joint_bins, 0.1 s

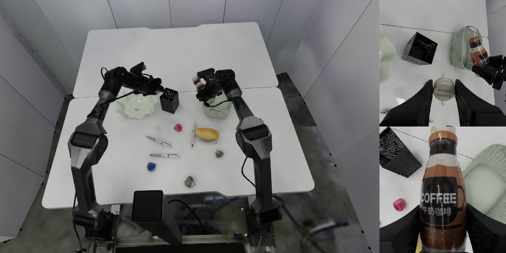R joints 15 131 -125 9 66 -13, 522 -128 165, 33 25 -91, 45 -89 -8, 56. L joints -15 122 -122 -31 65 -8, 502 84 236, 33 -56 -76, -9 -82 57, 30. Camera -124 -49 963, 52 0 -86, -2 -100 -1

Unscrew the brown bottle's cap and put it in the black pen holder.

128 130 126 123 130 140 39 125 133 123 137 126 134 0
